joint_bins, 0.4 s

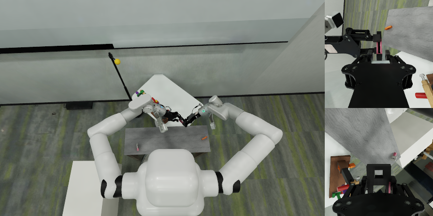R joints 94 52 -120 -87 -100 -34 -50, 372 -139 282, -20 67 -72, -75 36 55, 40. L joints -71 27 88 -80 5 -39 -41, 384 -89 308, -16 -74 -65, -20 67 -72, 27. Camera 37 14 1368, 38 0 -93, -4 -100 -2

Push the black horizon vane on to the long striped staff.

128 128 128 128 128 128 128 0 130 123 129 130 132 130 131 93
